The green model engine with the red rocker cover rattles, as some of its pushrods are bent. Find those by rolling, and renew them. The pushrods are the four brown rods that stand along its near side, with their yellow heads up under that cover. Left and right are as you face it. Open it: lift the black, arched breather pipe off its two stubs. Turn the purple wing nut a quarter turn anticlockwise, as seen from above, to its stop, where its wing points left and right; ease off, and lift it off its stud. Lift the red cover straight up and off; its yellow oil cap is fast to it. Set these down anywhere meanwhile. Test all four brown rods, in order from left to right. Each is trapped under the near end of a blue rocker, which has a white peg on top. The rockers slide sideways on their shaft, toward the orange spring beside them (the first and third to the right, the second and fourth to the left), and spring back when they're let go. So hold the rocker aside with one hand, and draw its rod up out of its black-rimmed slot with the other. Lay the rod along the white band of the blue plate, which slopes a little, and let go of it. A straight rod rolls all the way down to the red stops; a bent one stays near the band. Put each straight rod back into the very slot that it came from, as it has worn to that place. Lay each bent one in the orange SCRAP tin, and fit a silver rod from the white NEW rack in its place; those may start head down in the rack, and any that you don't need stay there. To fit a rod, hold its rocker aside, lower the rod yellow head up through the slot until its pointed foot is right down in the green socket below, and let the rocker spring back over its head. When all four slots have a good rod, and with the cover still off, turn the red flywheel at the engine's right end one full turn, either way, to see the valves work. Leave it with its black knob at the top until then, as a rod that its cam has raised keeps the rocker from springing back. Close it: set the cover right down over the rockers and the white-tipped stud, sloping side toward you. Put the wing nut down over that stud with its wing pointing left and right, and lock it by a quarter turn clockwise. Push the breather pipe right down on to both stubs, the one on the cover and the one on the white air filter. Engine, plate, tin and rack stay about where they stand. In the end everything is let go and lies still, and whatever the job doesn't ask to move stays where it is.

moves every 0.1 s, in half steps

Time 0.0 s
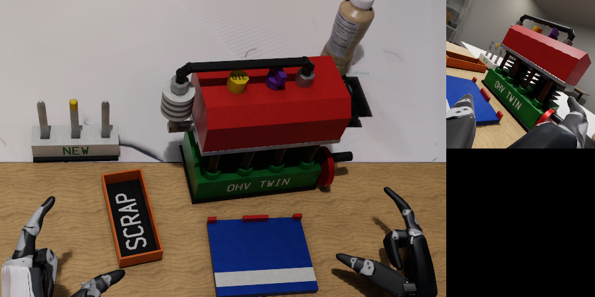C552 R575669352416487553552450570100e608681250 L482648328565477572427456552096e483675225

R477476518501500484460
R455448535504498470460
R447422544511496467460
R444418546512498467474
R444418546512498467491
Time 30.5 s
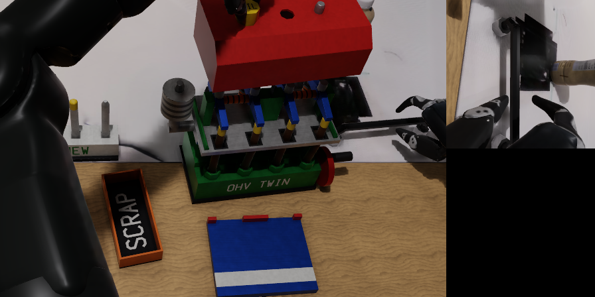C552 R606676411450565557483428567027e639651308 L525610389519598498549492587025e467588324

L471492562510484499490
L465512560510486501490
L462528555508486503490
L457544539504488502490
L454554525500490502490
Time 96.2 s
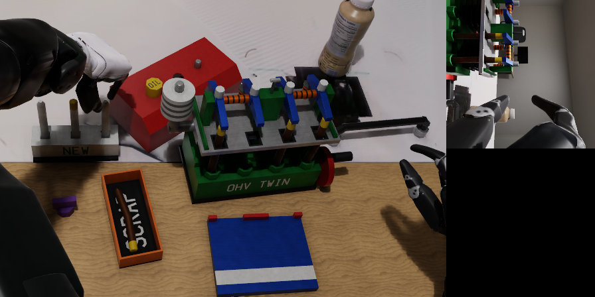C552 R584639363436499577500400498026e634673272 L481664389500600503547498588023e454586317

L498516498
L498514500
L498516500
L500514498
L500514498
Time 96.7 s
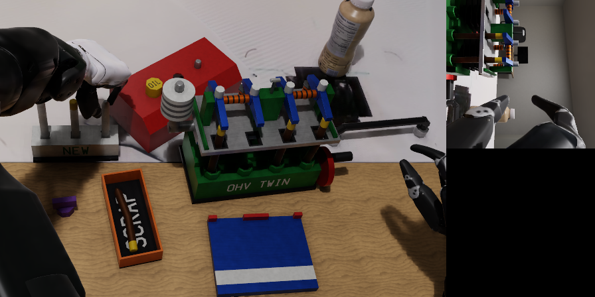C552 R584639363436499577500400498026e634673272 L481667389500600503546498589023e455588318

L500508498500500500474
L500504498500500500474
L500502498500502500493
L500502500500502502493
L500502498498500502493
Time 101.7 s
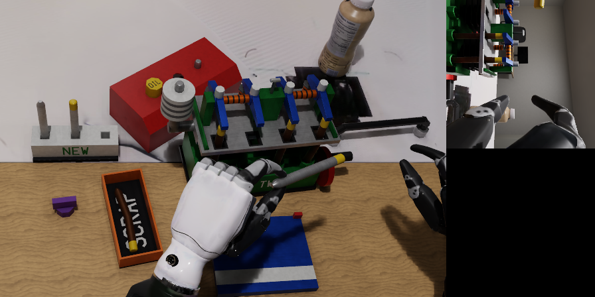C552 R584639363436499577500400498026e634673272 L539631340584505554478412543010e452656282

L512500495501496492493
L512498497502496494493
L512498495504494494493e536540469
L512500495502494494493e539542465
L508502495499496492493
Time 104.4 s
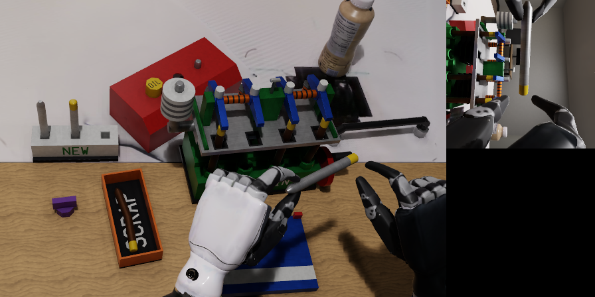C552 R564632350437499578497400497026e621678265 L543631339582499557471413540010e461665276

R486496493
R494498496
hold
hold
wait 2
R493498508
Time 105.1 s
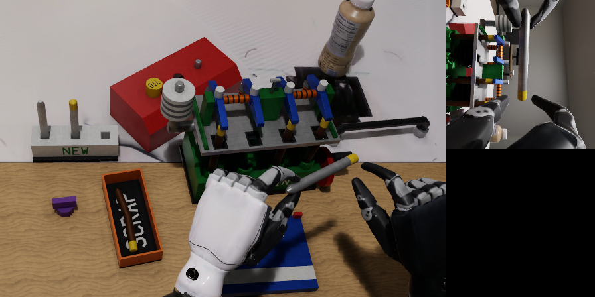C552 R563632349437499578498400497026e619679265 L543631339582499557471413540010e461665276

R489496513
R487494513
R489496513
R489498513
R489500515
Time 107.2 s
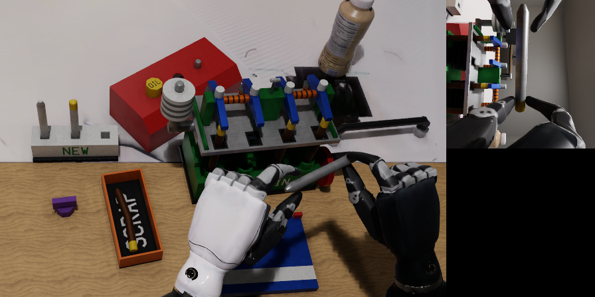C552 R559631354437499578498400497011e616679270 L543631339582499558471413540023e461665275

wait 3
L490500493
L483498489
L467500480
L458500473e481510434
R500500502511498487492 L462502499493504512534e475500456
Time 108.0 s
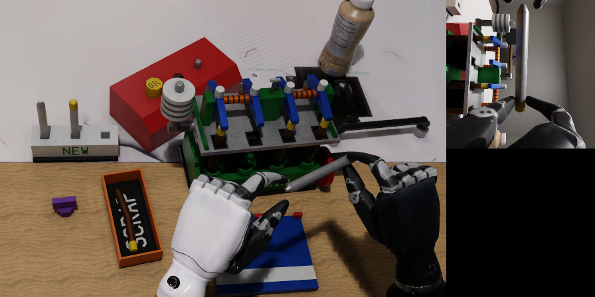C552 R559631354437499578497400496011e617678271 L538631336583501556473413541031e457665271

R500498504524494476492 L470506530484508521534
R499496508528492470492 L476494548486510525517
R501494510528492470492 L482488555488512527505e469462544
R501494510530492470492 L490484559488512527500e480464549
R501494510530492470492 L491484566488510525500
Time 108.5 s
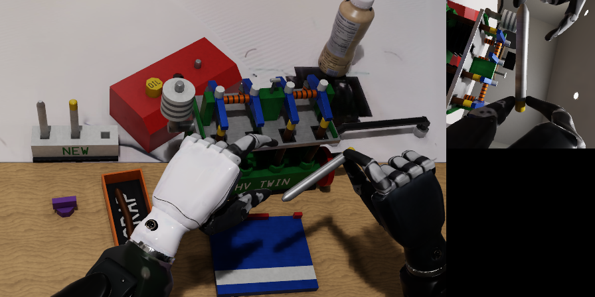C552 R558630355432497574475407473011e626673280 L535633347585527545497418556054e450657277

R501494512530492470492 L495484568488510525500
R503492512530492470492 L497482570488510527500
R505492512528490470492 L501480570488510527500e501448572
R505492512528490470492 L501478572488510527500e509448573
R507492513530490468492 L505476573488508523500
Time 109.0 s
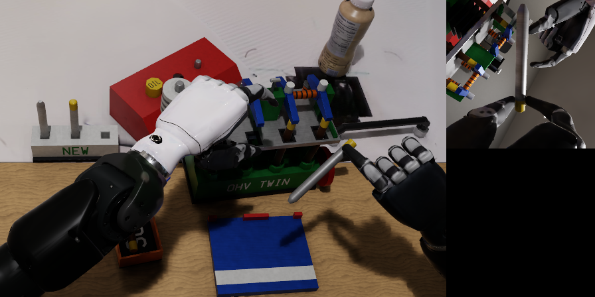C552 R558628357426497568456426449011e636665292 L534633363579553531521429567054e449644293

R507492513530490470492e550438556 L509474571488508525500
R509490513528490470492e550432556 L513474569486508527500
R511490515530492468493 L513474567486508527500
R513488515530490470493 L513476567486508527500
R511490513528490470493 L515480565486508527500
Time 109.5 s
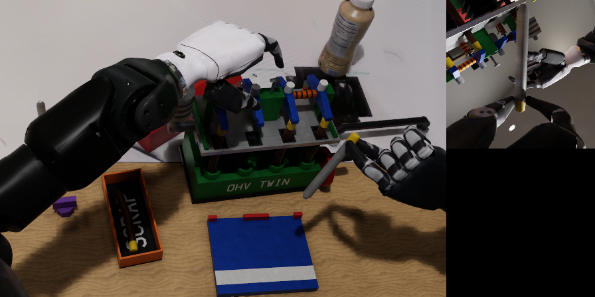C552 R558627359420501561446454430011e645651303 L536631379566574516541447575054e454628310

R511488515528490470493e533424547 L515486565486506527500
R513486513528490470493e533418547 L517490561486506527500
R517484517530490470493 L518498555488506525500
R515482515526492476493 L519504548488506521500
R511486513517494481493 L515506535491504517500
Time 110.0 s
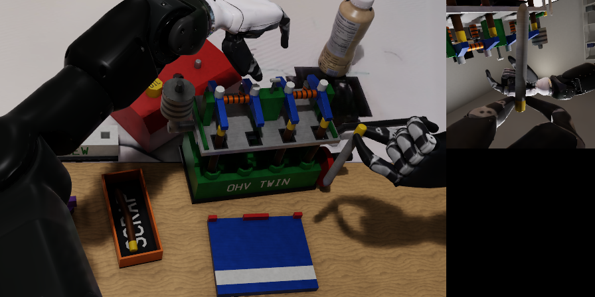C552 R560625361416507555445483418011e650637312 L538634392548587503554467578054e467614323

R508490507513494485493e512450521 L514508523493504514500
R508494507511496489493e513452517 L513510517495504510500
R508490507511496491493 L511512513495502508500
R508490505509496493493 L509512511495502508500
R506492504506498494493 L507510509495502508500
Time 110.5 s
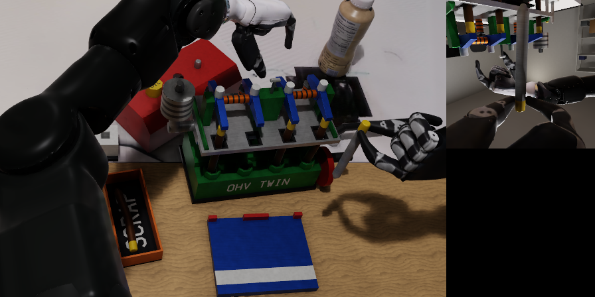C552 R561625361415510552447495415011e651629315 L540637395542591498557475578054e475610326

R504496504506498494493 L507510509497502508500
R504498502507498492493e505472508 L505510508497502508500
R504496502504498494493e507468509 L505510508496502506500
R506492502 L504506504
R504492504 L504500502
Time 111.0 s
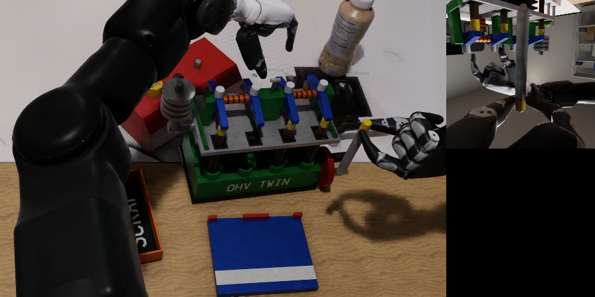C552 R561624362415512551449500414011e652624316 L541639397538592496559479578054e479608328

R502496502
hold
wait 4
L500516498
L500530498
L500530500
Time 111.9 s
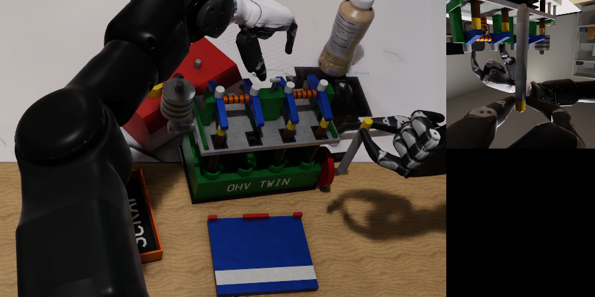C552 R561624362415512551448500414011e652624317 L541641397538593496560480578054e480609328

L500526500
L500516500
L500512500
L490506499
L482500497
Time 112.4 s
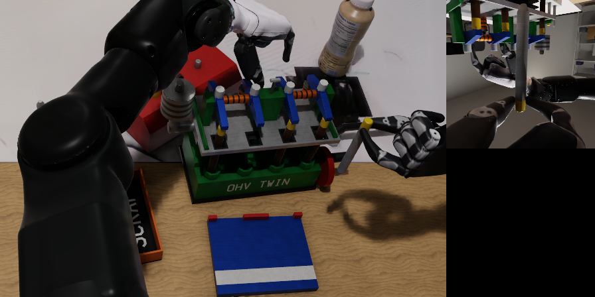C552 R561624362415512551448500414011e652624317 L541644397538593495560480578054e480610328

L474500496
L468500496
L468504496e472492494
L470504498e474490494
L470506500
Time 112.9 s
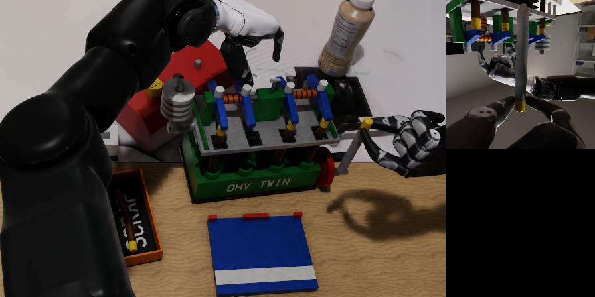C552 R561624362415512551448500414011e652624317 L537644396539592495560479577054e475610327

L480504499
L478504498
L476506498
L474508498
L478508500
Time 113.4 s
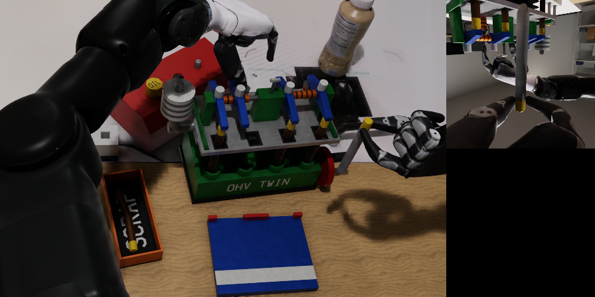C552 R561624362415512551448500414011e652624317 L534643395538592496560479577054e473609326

L482508501
L486508501
L486508501
L486508501
L486508501
L488506501
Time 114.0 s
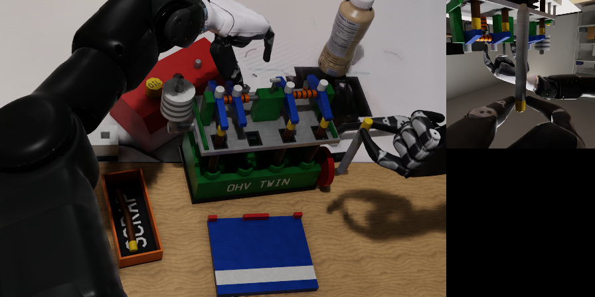C552 R561624362415512551448500414011e652624317 L533644395538592495560479577054e472610326

L492504501
L496502502
L496502502
L496502502
L496502502
hold
L496502502
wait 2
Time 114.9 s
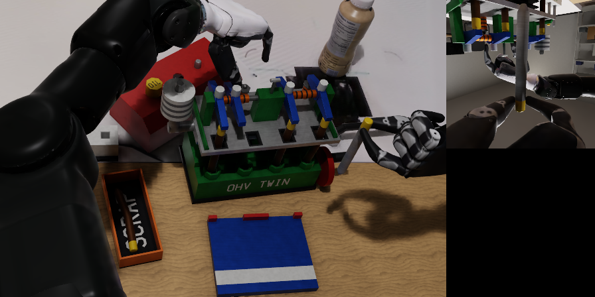C552 R561624362415512551448500414011e652624317 L533644395538592495560479577054e472610326

R473500510502512500493
R444500520504526500493
R447502508502518500493
R443500506502516500493
R436500521502526500493
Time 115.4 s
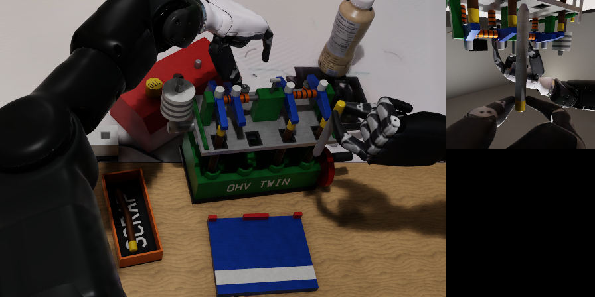C552 R552624368428510569431503427011e648627318 L533644395538592495560479577054e472610326

R445498510502518500493
R441496508502518500493
R434496521502526500493
R445496508502516500493
R441498506502518500493
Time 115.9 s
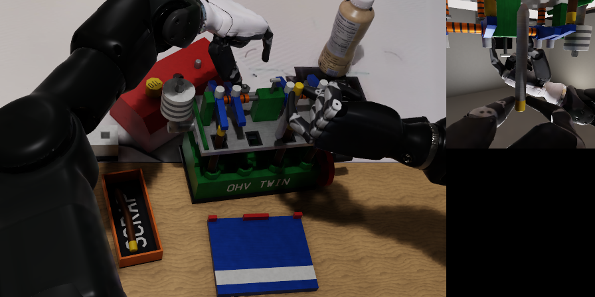C552 R540623374443508582418504443011e639631323 L533644395538592495560479577054e472610326

R440502522502530498493
R451512508500516500493e456504519
R469522490e481500509
R494528498
R500530502
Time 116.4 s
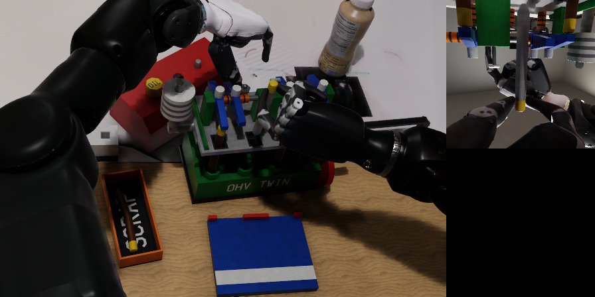C552 R533627376452508587413505452011e633633325 L533644395538592495560479577054e472610326

R500544500
R498556496
R498564494
R500564496
R500548496
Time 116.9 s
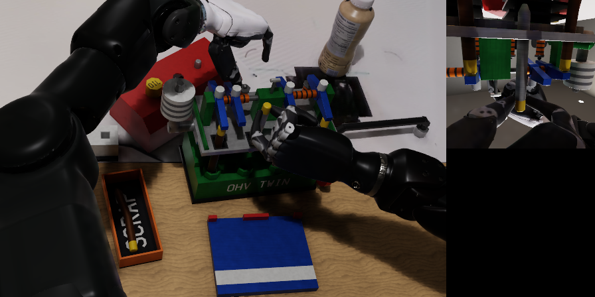C552 R533638376452508587413505452011e632638322 L533644395538592495560479577054e472610326

R500540498
R500534498
R500534498
R500526498
R500522500
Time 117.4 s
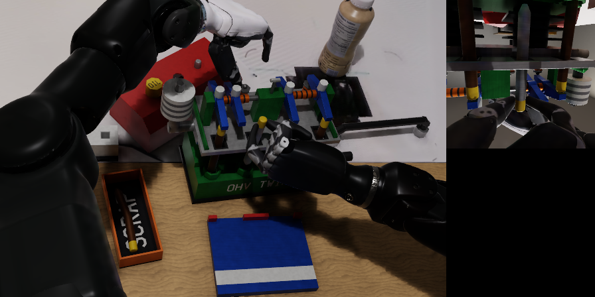C552 R533644375452508587413505452011e631642320 L533644395538592495560479577054e472610326

R500520500498500502493
R500522502
R498520504496500498493
R496520506494500496493
R496514504
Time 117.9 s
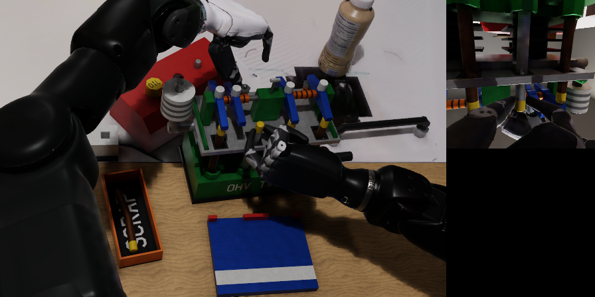C552 R533648376452510587413503451011e630643320 L533644395538592495560479577054e472610326

R498510502
R498506500
R498504500
R498504500
R498504500
R498504500
R498504500
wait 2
R500502498500500498517
R500502498500500498517
R500502498500500500509
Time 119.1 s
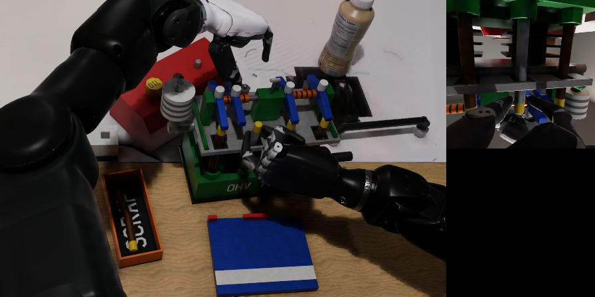C552 R532649376452511587413505451018e630643320 L533644395538592495560479577055e473610326

R500496500
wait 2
R506498494 L512500503
R511500489 L526500506
R518498477 L538498507
R524498470 L544498505
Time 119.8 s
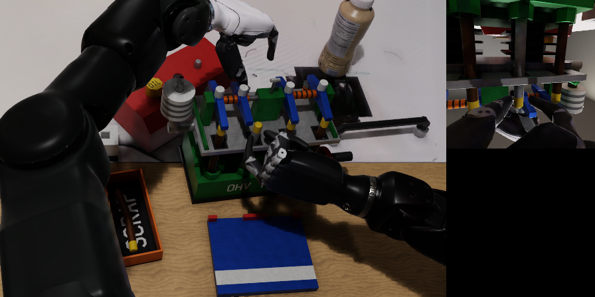C552 R534648373451510587413504451018e632644318 L536644397538592495559480578055e475609327

R524498476494508498507 L544498503
R523500488486516497507 L546496503
R519496491486516499505 L536472499
R517496491488514499500 L531448494
R512500495492510499500 L529450494504506496500
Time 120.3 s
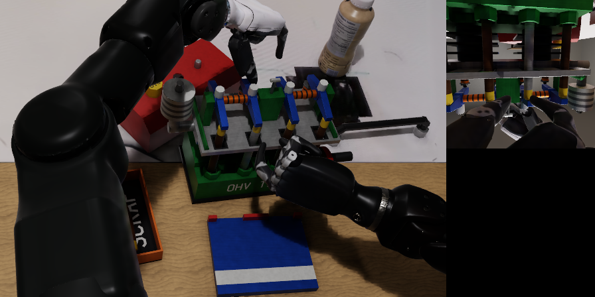C552 R538648370462519591408501461021e635644316 L538643398535593495559483579055e479608328

R514500497490510497500 L522464504501494488500
R518500497486516497500 L521474512496480480500
R518494499486518497500 L525480508492478477500
R514492499486516497500 L530480506490478475500
R514492503488514497500 L528482504490478475500
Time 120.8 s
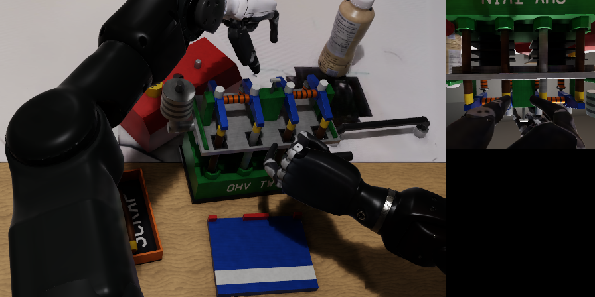C552 R543648371475530592403499474021e636644316 L538640402545589496541483590055e478608327

R512490505488514497500e501472520 L528486500490480477500
R508492505492510497500e502468522 L528488496495490484500
R503486508496508498500 L530488496495492486500
R507490513492512497500 L530488496489486481500
R503492508494508498500 L531488494491490483500
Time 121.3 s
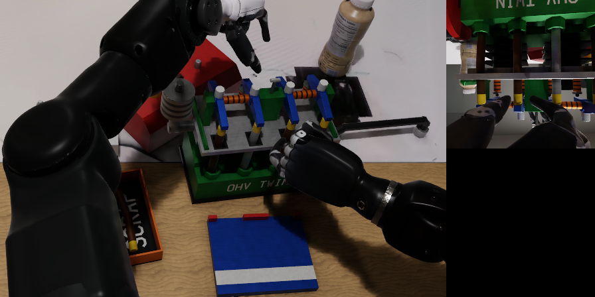C552 R546648373487540591401500486021e635640320 L537641403555583497520490597055e477612327

R499490508494508498500e492472521 L535490491491492485500
R503494512490512497500e490466525 L537488489487490485500
R501488512494508498500 L535488489489492487500
R499486508 L533484490497498490500
R500492504 L531482492501504492500
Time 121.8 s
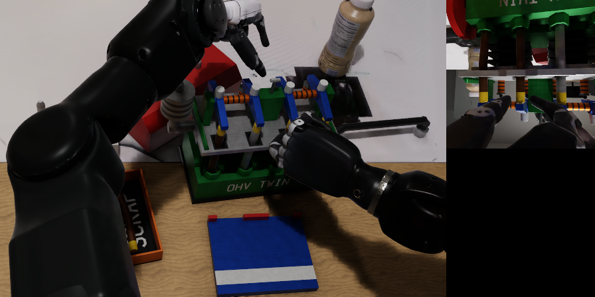C552 R546647375493545589400501492021e633635323 L538642403560580495510499599055e478613327

L531482494502506494500
L529482494502504494500
L529482494502504494500
L528482496504504494500
L522486498502504496500
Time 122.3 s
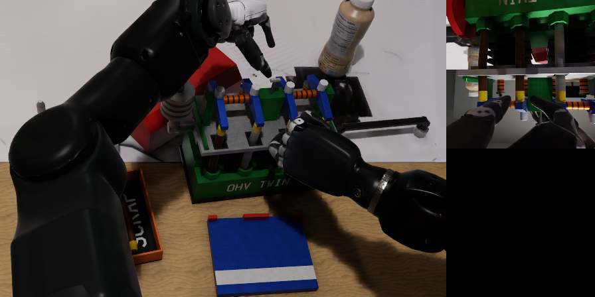C552 R546647375493545589400501492021e633635323 L540641402562579494511498599055e478613327

L514492497
L506494498
hold
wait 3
L500514502
L498528504
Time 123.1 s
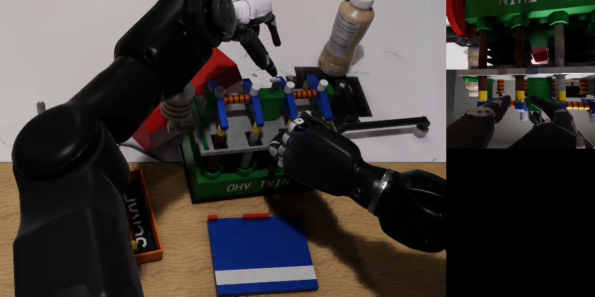C552 R546647375493545589400501492021e633635323 L542640402562578494513497599055e479613327

L498528504
L496526502
L498518502
L498514500
L506508502
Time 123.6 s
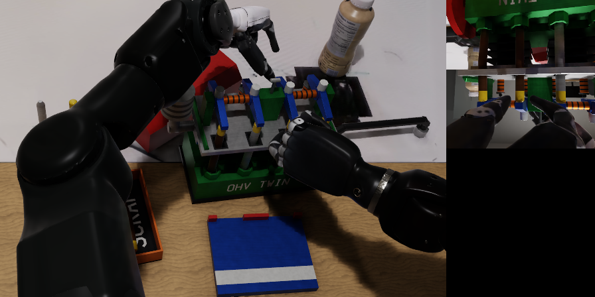C552 R546647375493545589400501492021e633635323 L542643402563577494512498599055e480615327

L514504505
L524502506
L526500506
L524500506
L522500506
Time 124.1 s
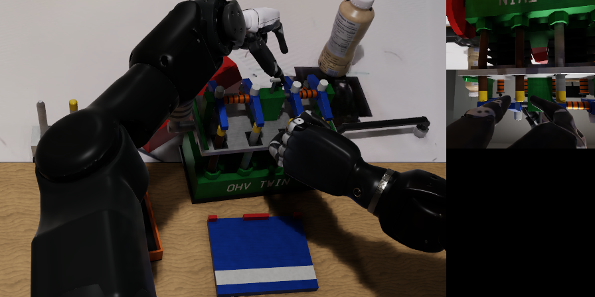C552 R546647375493545589400501492021e633635323 L546644403563577493512499599055e484615328

L520500503
L520498503
L522500504
L522500504
L516498503
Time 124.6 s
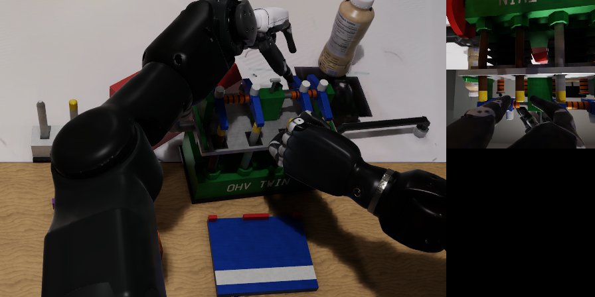C552 R546647375493545589400501492021e633635323 L549644404563577494512499599055e487614328

L508500501
L506500500
L506500500
L506500500
L506500500
L504500500
hold
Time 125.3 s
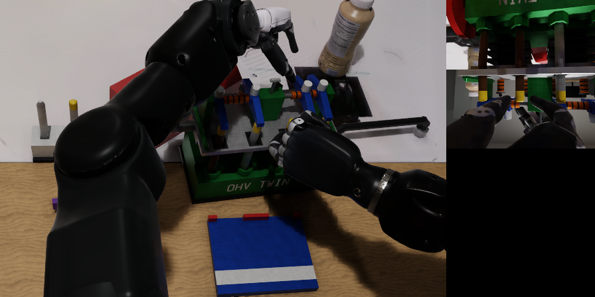C552 R546647375493545589400501492021e633635323 L550644404563578494512498599055e488614328

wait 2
R497504510
R497508518
R499508520
R497506516
R497502510
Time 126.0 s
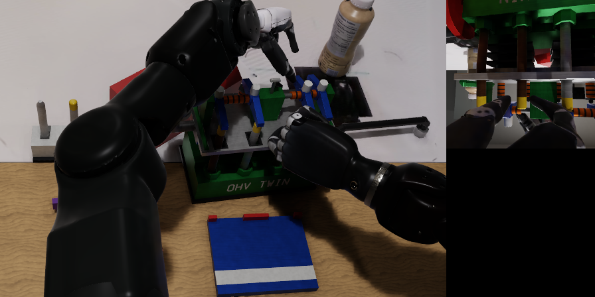C552 R546648379494545589400501492021e633635323 L550644404563578494512498599055e488614328

R497504510e497488508
R495504512e497486508
R497504510
R499502508
R500502506
